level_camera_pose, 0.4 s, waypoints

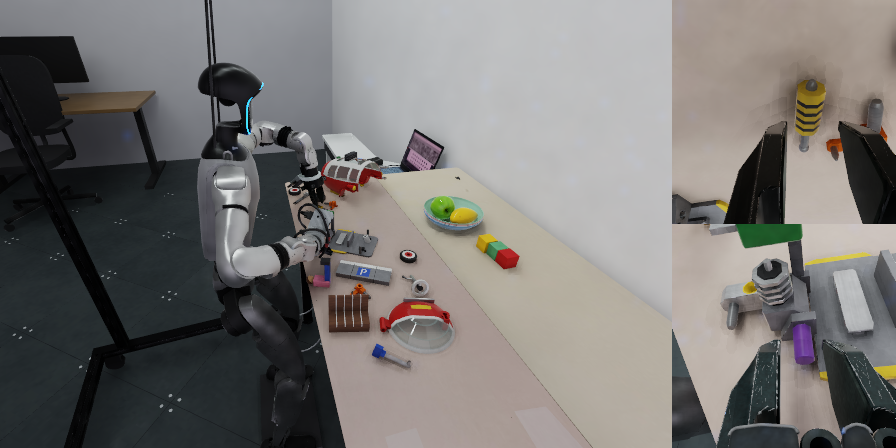R -35 545 799, 22 43 88, 93 17 -32, 21. L -57 561 1047, 23 97 -10, 53 -4 85, 27. Camera 587, 0 53 85, 100 0 0
R491636450522543588593517468021 L486640512523597490553496585027

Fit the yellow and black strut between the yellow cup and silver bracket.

R491636450522544587593517468022 L486643511523597489553497585028
